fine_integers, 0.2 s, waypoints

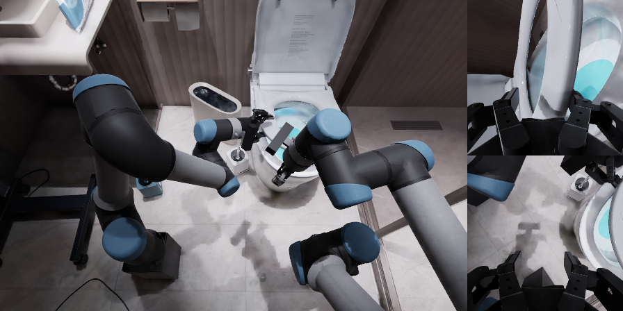R 179 -118 609, 12 17 -98, 82 -57 0, 55. L 430 -103 509, 42 -80 -43, -46 23 -86, 60. Camera -160 20 1291, 50 1 -86, 1 -100 0
17927,-11846,60854,-26844,-14092,-2860,5462,42956,-10268,50910,-9977,23824,-16142,6004

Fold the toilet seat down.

17912,-11859,60844,-26858,-14063,-2868,5471,41478,-10009,45585,-7799,24134,-15161,6000
